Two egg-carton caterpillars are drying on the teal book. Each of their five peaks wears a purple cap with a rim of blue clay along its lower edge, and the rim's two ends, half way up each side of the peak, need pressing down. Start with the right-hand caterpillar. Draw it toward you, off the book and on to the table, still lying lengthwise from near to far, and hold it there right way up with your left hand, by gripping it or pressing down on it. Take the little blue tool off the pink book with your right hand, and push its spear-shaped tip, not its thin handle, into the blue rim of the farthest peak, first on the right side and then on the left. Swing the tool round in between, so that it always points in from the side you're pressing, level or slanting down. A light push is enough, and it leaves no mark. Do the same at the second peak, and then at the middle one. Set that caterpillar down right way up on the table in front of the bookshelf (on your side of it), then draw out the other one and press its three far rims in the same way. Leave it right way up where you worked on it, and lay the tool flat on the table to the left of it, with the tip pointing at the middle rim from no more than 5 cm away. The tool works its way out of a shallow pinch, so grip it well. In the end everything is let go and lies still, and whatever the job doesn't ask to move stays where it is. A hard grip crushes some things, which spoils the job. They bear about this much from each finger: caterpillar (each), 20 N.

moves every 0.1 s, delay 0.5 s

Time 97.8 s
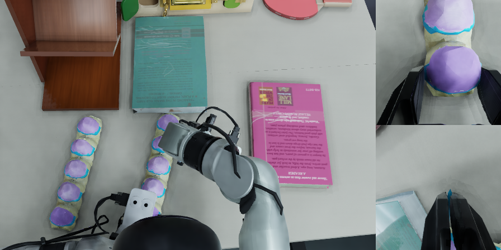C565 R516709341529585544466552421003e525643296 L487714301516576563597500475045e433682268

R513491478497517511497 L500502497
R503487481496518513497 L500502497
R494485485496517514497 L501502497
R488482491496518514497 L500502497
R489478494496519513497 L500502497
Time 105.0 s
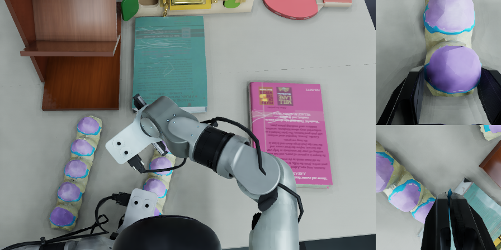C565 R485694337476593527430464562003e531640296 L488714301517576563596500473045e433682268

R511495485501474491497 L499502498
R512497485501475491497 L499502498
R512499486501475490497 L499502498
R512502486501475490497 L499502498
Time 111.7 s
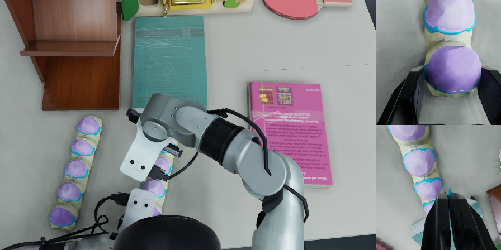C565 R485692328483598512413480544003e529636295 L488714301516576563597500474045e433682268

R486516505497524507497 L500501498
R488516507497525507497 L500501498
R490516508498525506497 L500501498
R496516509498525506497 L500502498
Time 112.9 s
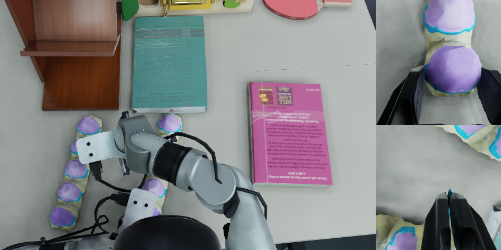C565 R472707332475594522476472593003e515649294 L488714301516576563597500474045e433682268

R507501506500508502497 L500502498
R508502503500505500497 L500502498
R510502502 L500501498
R509502501 L500501498
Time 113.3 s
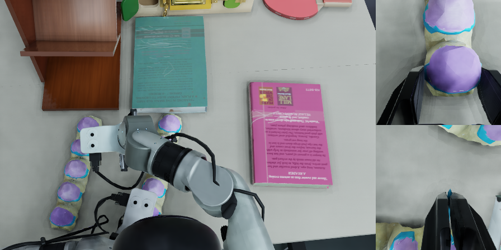C565 R473707334475594524492473596003e514650294 L488714301516576563597500474045e433682268

R508502502 L500501498
R508503502 L500501498
R508503503 L500501498
R507503503 L500501498
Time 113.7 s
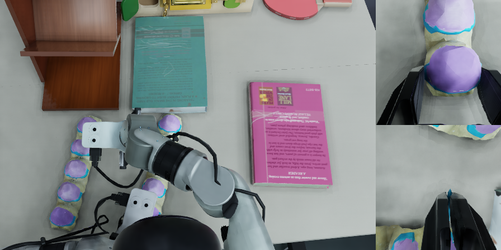C565 R473707335474593526498473596003e515650294 L488714301516576563597500474045e433682268

R507503503 L500501498
R507503503 L500501498
R507503503 L500501498
R506503502 L500501498
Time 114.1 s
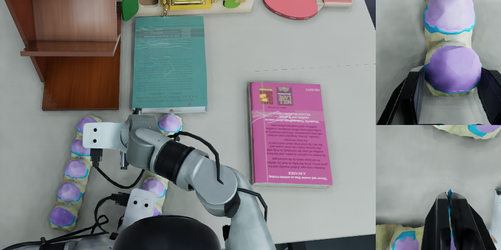C565 R474707334474593526498473596003e515650294 L488714301516576563597500474045e433682268

R500500498500495498497 L500501498
R494498494501489497497 L500501498
R492493491502482496497 L500501498
R490487490502478497497 L500501498
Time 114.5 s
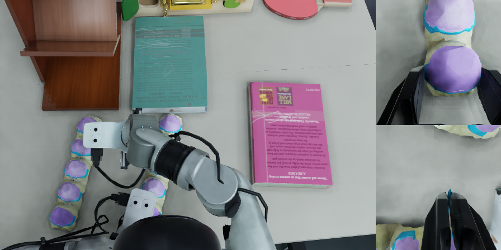C565 R474707335473593525498473596003e515650294 L488714301517576563597500474045e433682268

R494483491502475498497 L500501498
R499483490502474497497
R504484490502474497497
R505484489502473497497
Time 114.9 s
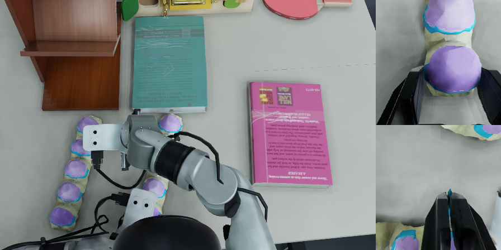C565 R474706333475594523487473595003e517648295 L488714301517576563597500474045e433682268

R507484489502473497497
R508483489503473496497
R508484489503473496497
R510485489503473496497
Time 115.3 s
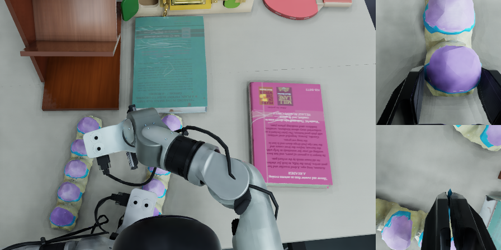C565 R476701332473594519464472589003e521645296 L488714301517576563597500474045e433682268

R511487488502474496497
R511488487503474496497
R511490487503474495497
R512491486503473495497
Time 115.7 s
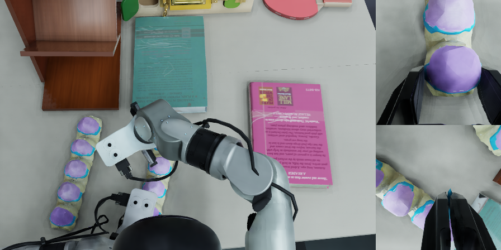C565 R481696330473595514440472575003e529640296 L488714301517576562597500474045e433682268

R513494486502474494497 L500501499
R514495486503474494497
R513498485503474494497 L500501499
R514499485503475494497 L500501498
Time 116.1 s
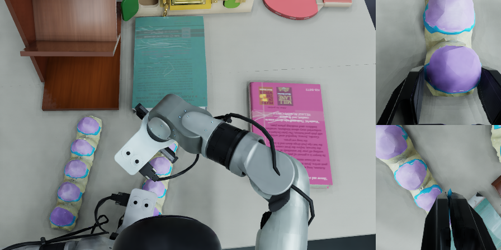C565 R488693328475596511421473555003e535637296 L488714301517576562597500474045e433682268

R513503484502475494497 L500501498
R512504484502475494497 L500501499
R512507483502475493497
R512510482502475493497 L500501498
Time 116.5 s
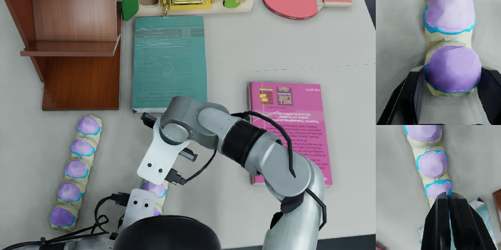C565 R494692325479598507407478531003e539636295 L488714301517576562597500474045e433682268

R512512482502475493497 L500501498
R512514482501475493497
R511515483501475492497
R510516483501476492497
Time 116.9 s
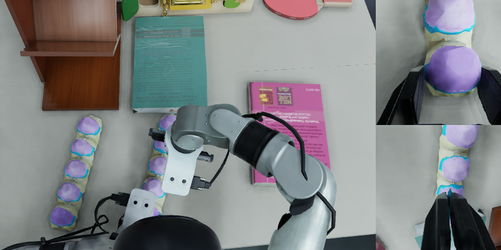C565 R501694321486599506401486505003e542635294 L488714301517576562597500474045e433682268

R510516484501476492497
R510516484501476492497
R509516486501476491497
R508516486500476491497
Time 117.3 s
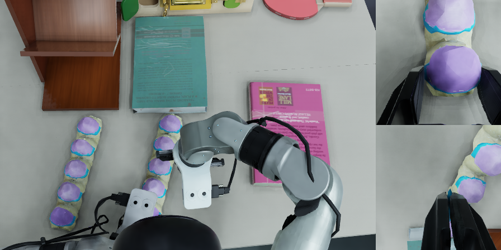C565 R506699316494600506403496474003e544636293 L488714301517576562597500474045e433682268

R505516490500476491497
R503515494500476491497
R501510501500476490497
R501505506500479491497
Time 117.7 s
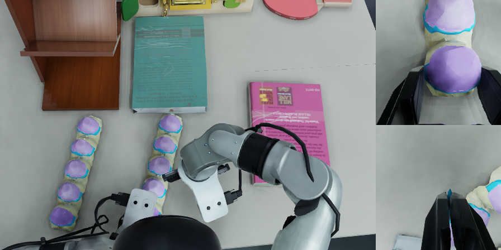C565 R510704313501600507412504454003e544638294 L488714301517576562597500474045e433682268

R501502506500485493497
R500498507500488495497
R498497507499488496497
R497497507499488495497
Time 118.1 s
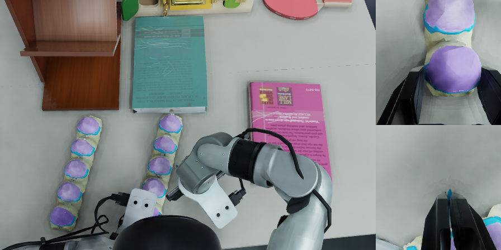C565 R511710311509599509429513431003e541640295 L488714301517576562597500474045e433682268

R497497506500492496497
R495497504500496498497
R496497501
R496497501
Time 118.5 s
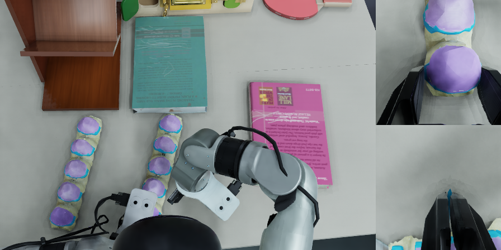C565 R511711313514598511443517420003e536641296 L488714301517576562597500474045e433682268

R496498500
R497498500
R496498500
R496498499
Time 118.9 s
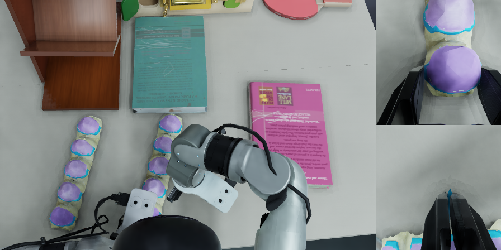C565 R511711315517598511447518417003e534641296 L488714301517576562597500474045e433682268

R496498499
R497498499
R497499499
R498500499
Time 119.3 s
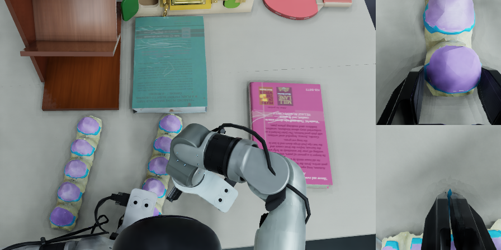C565 R511711315517598511447518417003e533641296 L488714301517576562597500474045e433682268

hold
hold
R502499493500506502497
R505498486500512504497
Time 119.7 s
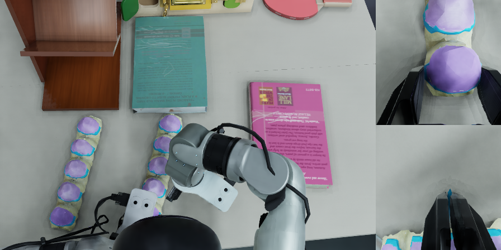C565 R511710315517598511448519417003e534641296 L488714301516576562597500474045e433682268

R507496483499518506497
R510495484498520505497
R505493491497522505497
R500491497497522505497
R497490501497523505497
R497488505497524505497
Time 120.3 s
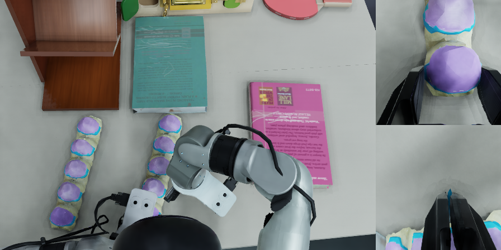C565 R511709312512599511437516424003e537640296 L488714301516576562597500474045e433682268

R496488506496524506497
R495487508496523506497
R494487509496523506497
R493487509496523506497
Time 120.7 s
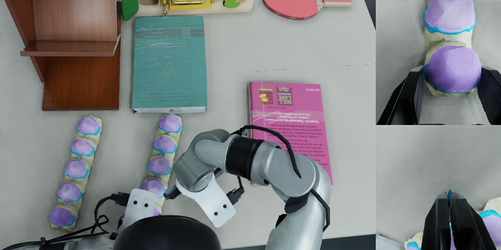C565 R510705311507600507419509442003e541637294 L488714301516576562597500474045e433682268

R491489508495524506497
R489489508495524506497
R488490509495524505497
R487491509496523505497
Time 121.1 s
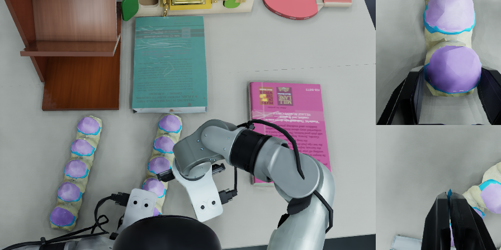C565 R506699314499600502405500470003e541635294 L488714301516576562597500474045e433682268

R486493509495523505497
R485494508495523505497
R483495508495524506497
R482496507495524505497
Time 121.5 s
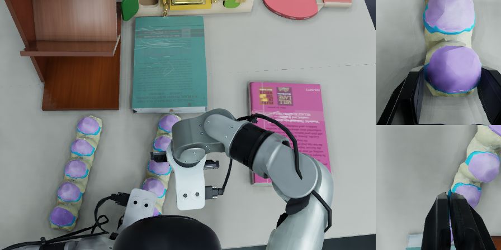C565 R502696316493600499400493494003e540634294 L488714301516576562597500474045e433682268

R481497507496524505497
R481499507496524505497
R481501506495524505497
R479503506495524505497
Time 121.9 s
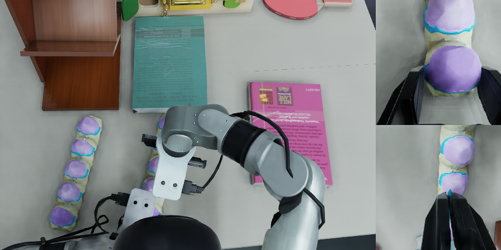C565 R495694319487599497403488521003e537634295 L488714301516576562597500474045e433682268

R480505506495524504497
R481507505495524504497
R481509505495525504497
R481510504496525503497
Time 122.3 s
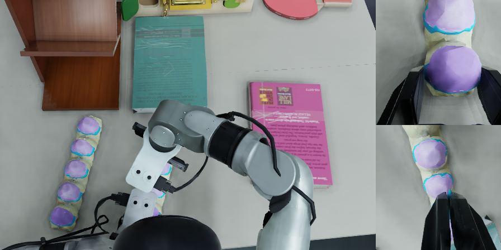C565 R488694320481598496413485548003e532635295 L488714301516576562597500474045e433682268

R482512505496525503497
R484512505496525503497
R486512506496525503497
R487512506496525502497
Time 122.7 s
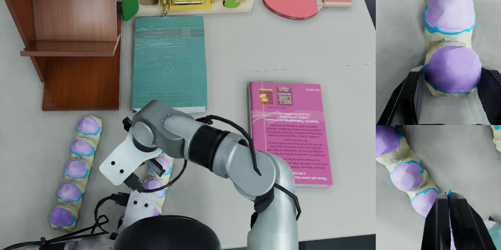C565 R478697320476597497433486573003e525638295 L488714301516576562597500474045e433682268

R491514507496526502497
R495514508496526502497
R500509508498517501497
R505506510498516501498
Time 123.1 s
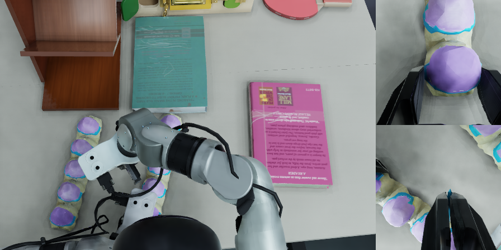C565 R472701320474596499453488587003e519641295 L488714301516576562597500474045e433682268

R507506512498517501497
R507506510498515501497
R507504510499513500497
R508502510500512500497
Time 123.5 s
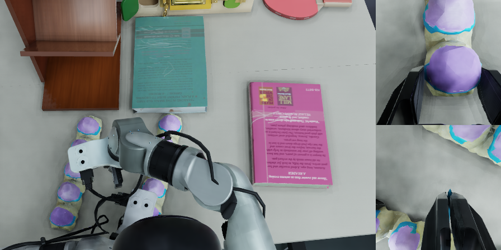C565 R468705320473596502478492597003e513645293 L488714301516576562597500474045e433682268

R509503511500512500497
R507502508499508500497
R508502506500505500497
R509501503
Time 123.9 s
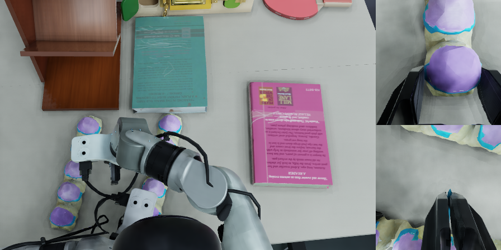C565 R469706322472596504494494600003e512647293 L488714301516576562597500474045e433682268

R507501502
R506502502
R505503504
R505503504
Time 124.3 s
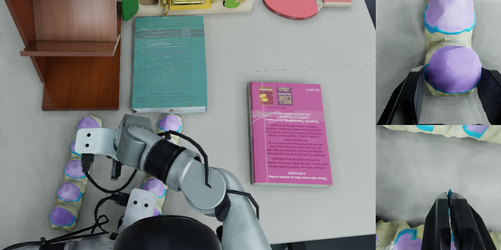C565 R471707324473596506505495600003e512648293 L488714301516576562597500474045e433682268

R505503504
R505503504
R505502504
R505502504
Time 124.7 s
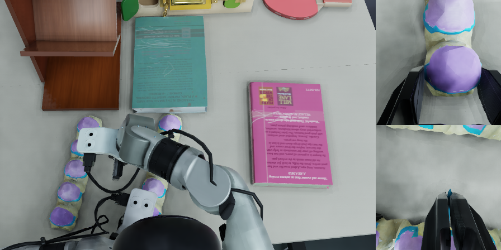C565 R471706324472596505505496600003e513647293 L488714301516576562597500474045e433682268

R505502504
R504501503
R496498503502500498497
R488495503502499498497
R485497498504493496497
R482500491505485495497
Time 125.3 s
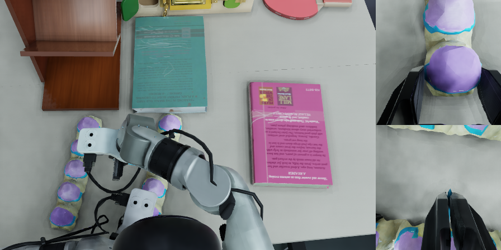C565 R471707324471596505504496600003e512648293 L488714301516576562597500474045e433682268

R484506485506480493497
R486509483507479492497
R489510484506482493497
R490511485505484494497
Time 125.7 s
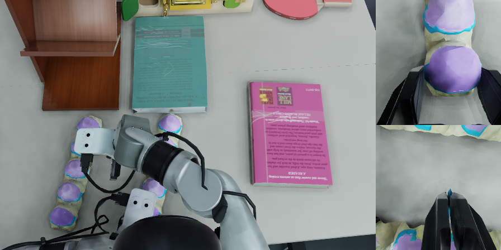C565 R469707324475596507503493600003e509648291 L488714301516576562597500474045e433682268

R492511491503489497497
R495511495501494499497
R496506497 L500499499499500500537
R497501499 L500498499499500500537
